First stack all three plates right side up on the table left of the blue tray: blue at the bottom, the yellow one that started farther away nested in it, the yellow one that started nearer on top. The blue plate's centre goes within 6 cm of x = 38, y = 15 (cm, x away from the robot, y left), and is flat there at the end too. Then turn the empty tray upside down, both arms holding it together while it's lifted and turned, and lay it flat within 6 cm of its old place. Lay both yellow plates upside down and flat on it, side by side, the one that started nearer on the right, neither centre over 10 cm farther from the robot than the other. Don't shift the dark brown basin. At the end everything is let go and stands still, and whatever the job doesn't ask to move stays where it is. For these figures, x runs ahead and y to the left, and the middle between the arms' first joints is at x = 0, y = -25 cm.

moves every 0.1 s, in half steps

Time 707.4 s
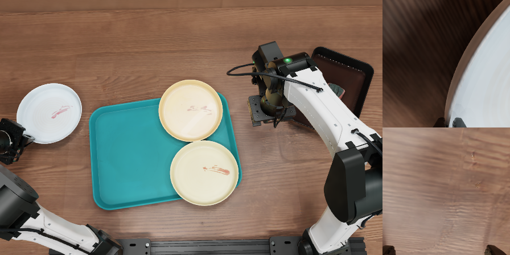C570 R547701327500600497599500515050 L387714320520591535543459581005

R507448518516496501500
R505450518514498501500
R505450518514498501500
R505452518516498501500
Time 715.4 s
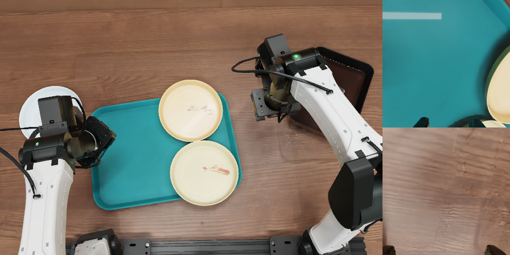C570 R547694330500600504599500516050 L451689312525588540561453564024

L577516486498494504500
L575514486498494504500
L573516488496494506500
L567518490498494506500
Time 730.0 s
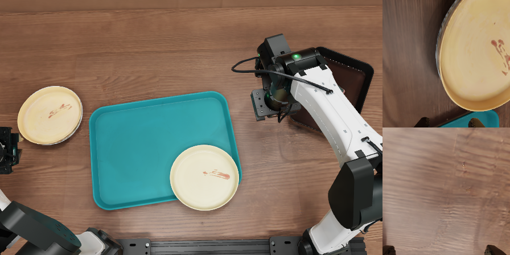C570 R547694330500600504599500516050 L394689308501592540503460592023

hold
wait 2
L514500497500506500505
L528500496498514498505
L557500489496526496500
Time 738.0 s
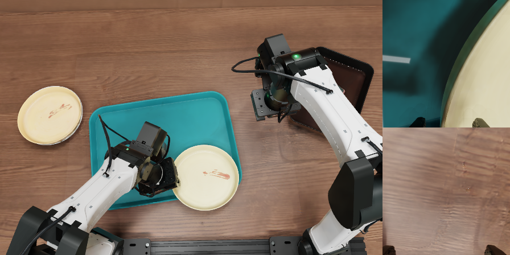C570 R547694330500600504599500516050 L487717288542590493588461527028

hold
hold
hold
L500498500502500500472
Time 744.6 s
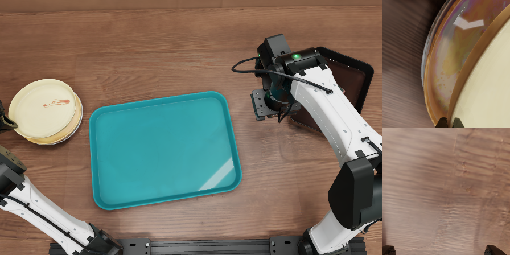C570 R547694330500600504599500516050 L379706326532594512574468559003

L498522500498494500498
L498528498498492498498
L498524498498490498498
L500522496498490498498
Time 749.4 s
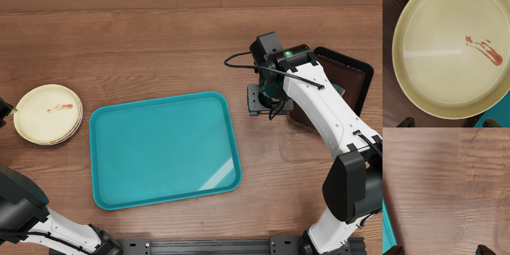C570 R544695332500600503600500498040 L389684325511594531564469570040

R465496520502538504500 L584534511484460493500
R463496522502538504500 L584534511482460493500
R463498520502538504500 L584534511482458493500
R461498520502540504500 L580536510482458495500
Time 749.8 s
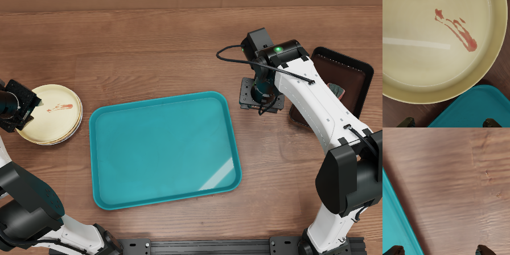C570 R539696335499600504598502480040 L404686330509595529552471580040

R461498518502540504500 L580536508484458495500
R461498518502540504500 L578536508484458497500
R463498518502540504500 L578536506484458497500
R463498518502540504500 L576536508484458497500
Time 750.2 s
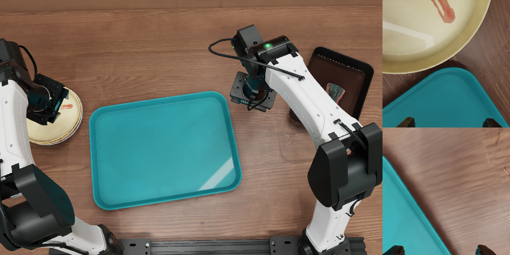C570 R535696338499600505593503463040 L418688334507596526539474588040

R463498518502540504500 L576536508482456499500
R463500518502538504500 L574536508484456499500
R461500518502538504500 L574538510484456501500
R461500518502538504500 L572542510484456501500
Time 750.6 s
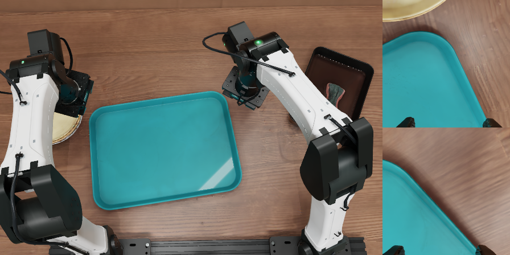C570 R530696340498600505585504447040 L433689337505597523525477594040

R461500518502540504500 L572546510482456501500
R463500518502540502500 L569550514480456501500
R463500518502540502500 L569550520482458501500
R463500518502540502500 L569542522484458501500
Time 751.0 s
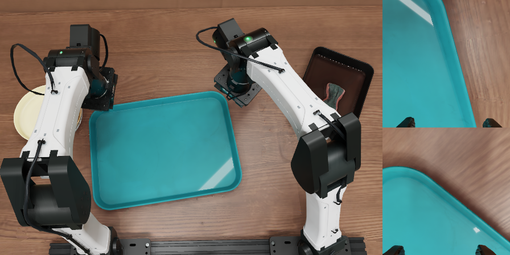C570 R525697343498600506573506432040 L447692341503598518510481598040

R465500518502540502500 L569540522486458503500
R465500518504540502500 L571542520484458503500
R467500518504538502500 L563544518486460503500
R461502520502544502500 L547558515488466505500
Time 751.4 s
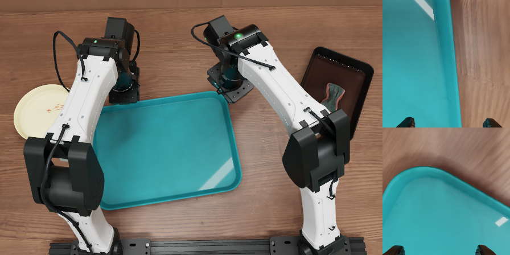C570 R521697346497600506559507420040 L460695345502599514494486599040

R459502524502548502500 L531572514488472505500
R454504525502554502500 L514574507488480505500
R453504523504556502500 L504568506492486506500
R454506525504556502500 L496550500494490508500
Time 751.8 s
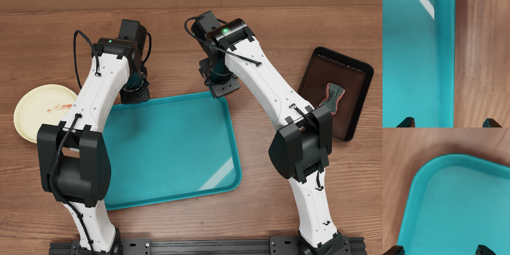C570 R514697349496600507538508408040 L463700347502599513486487598040

R457508524504554500500 L494544492490494507500
R471508518504540498500 L495546486488496507500
R481518513504528498500 L495546486488498507500
R489522509504518498500 L495544486488498507500
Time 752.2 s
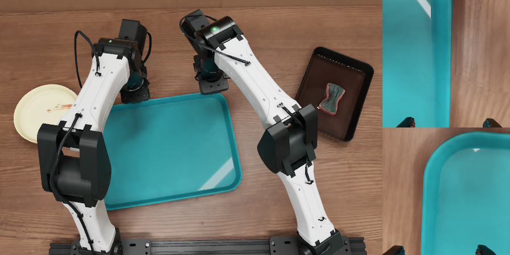C570 R510699352497600507521508402040 L463701348501599513485487598040

R492524508502514496500 L495544486490498507500
R494530506502510496500 L497538486490498505500
R494532504500508494500 L499524490494498504500
R496530500500504494500 L498510496
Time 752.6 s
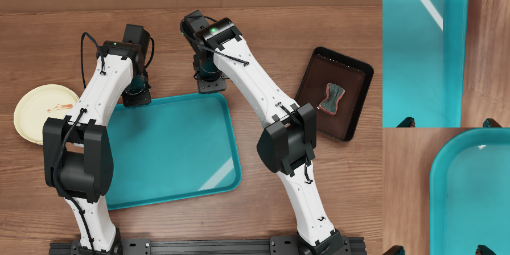C570 R509701353496600509516509402040 L463705346499600509484491598040

R498532500500504494500 L498504498
R496534498500502494500
R498528498500502494500
R498520498
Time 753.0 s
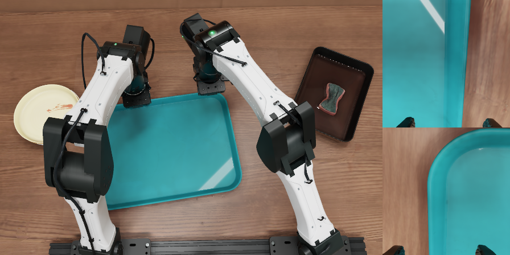C570 R509704353497600508515509402040 L463706346498600509484491598040

R498516498
R498514498
R498514498
R498512498
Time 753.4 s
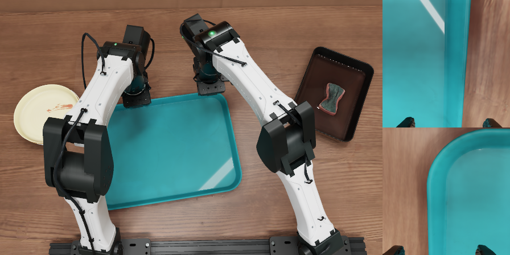C570 R509704353497600508515509401040 L463706346498600509484491598040

R498512498
R498510498
R498506500
R500506500
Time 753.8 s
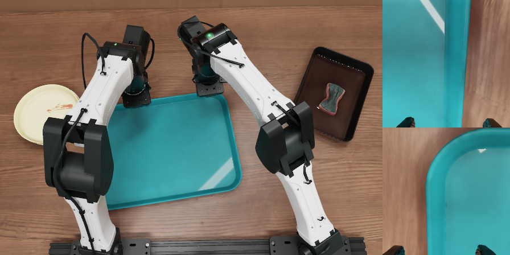C570 R509705353498600509515509402040 L463706346498600509484491598040

R500506500
R500506498
R500504498
hold
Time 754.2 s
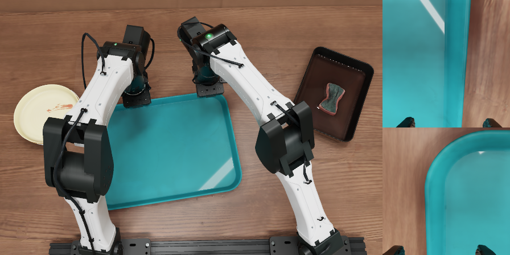C570 R509706353499600509515509401040 L463706346498600509484491598040

hold
hold
R498516504498500500500 L500516504498500500500
R498532508496500500500 L500532508496500500500
R497550512494500500500 L498552508492500500500
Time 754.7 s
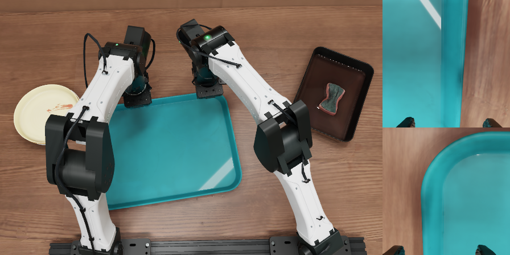C570 R509710353500600507515507401040 L463709347498600508484492598040

R497550514494500502500 L498558508490500499500
R497540516494500502500 L498552506492500498500
R495526518 L498540506494500498500
R495514520500500506500 L498528506
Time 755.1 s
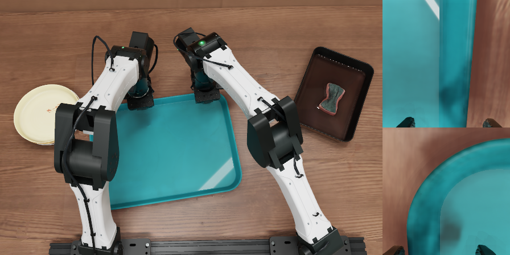C570 R509720353503600502515502401040 L463718348498600504484496599040

R497500516500500508500 L498520504496502496500
R497496518502500508500 L498518502
R497496516500500508500 L498516502496502496500
R495500516500500508500 L498516502
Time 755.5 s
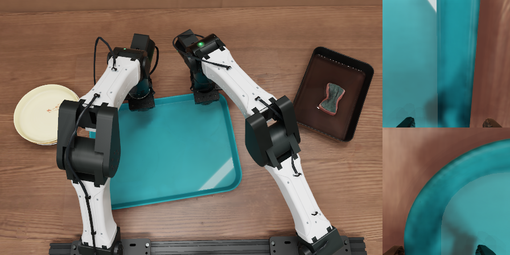C570 R508722354503600501515501401040 L463721348498600503484497599040

R497504514500500508500 L498518502496500496500
R497504514500498506500 L496518504
R499506512498498506500 L496516504496500498500
R499504512498500506500 L496510502
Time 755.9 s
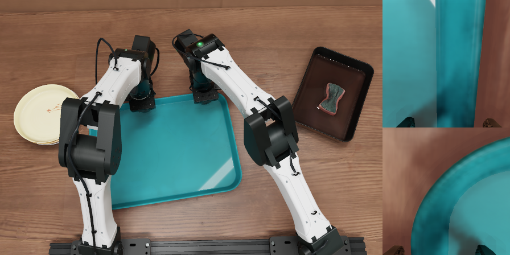C570 R507723355503600502515501401040 L464723348498600502484498599040

R502504508498500506500 L496508502
R504504506498500506500 L494508504
R504506504496500506500 L494508504
R504506504496500504500 L496508502
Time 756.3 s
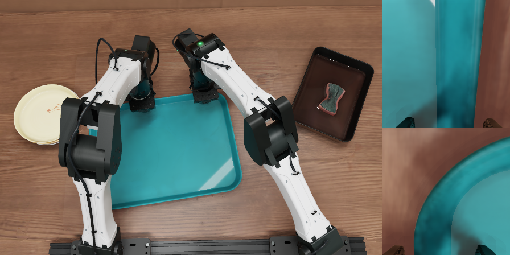C570 R507723355501600501515501401040 L464723348499600502485498599040

R504504504 L496508504
R504504504 L496508504
R504504502 L496508504
R504504502 L496508504
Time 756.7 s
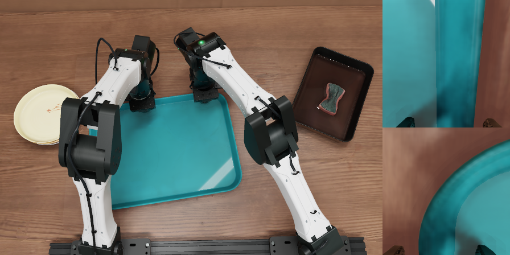C570 R507723355500600501515501401040 L464723348499600502485498599040

R504504502 L496508504
R504504502 L496508504
R504504502 L496508504
R504504500 L496508504
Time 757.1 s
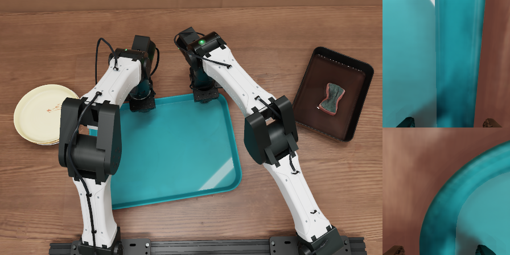C570 R507723355500600500515500401040 L464723348499600502485498599040

R504504500 L496508504
R504502500500500500489 L496502504498500498489
R504500500500500500489 L496498504498500498489
R504500500500500498482 L494498506498500498483
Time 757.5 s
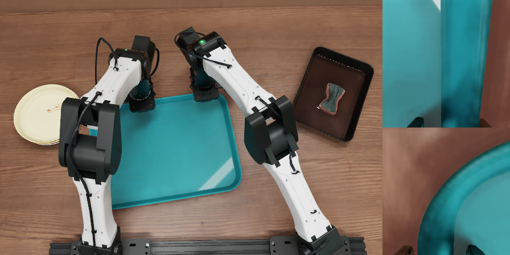C570 R507723355500600499515499401026 L464723348499600501485499599027

R504500500500500498487 L494498508500500498488
R504500502502500498494 L495498510500500498494
L496500506
L496500506
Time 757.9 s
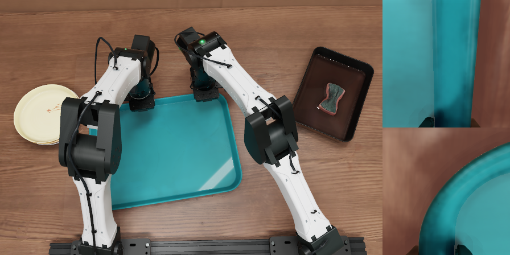C570 R507723355500600499515499401018 L464723348499600501485499599019

L496500506
R502488500502500498493 L496486504502500498493
R504476498502500498493 L496474502502500500493
R504444494506500500490 L498446496504500500492
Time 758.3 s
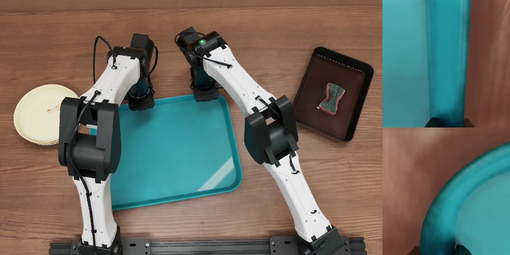C570 R507723355500600498515499401016 L463722348500600500485500599013

R502416492510498501491 L499418490508500500495
R503378486516498501485 L501380488516500503488
R505344482522500501488 L503344488524502503488
R507322474528500504488 L505322480530502504490
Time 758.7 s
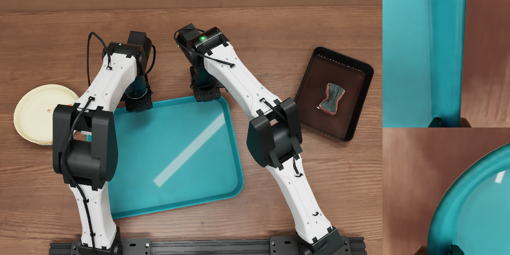C570 R507712350499600498516498401011 L463712343501600497482503598009

R509362484526500501489 L502362492528502506491
R513370475524500499490 L505370484528504506492
R516370461524500497491 L506372470528502508493
R517352445528498498492 L507352452530502508493
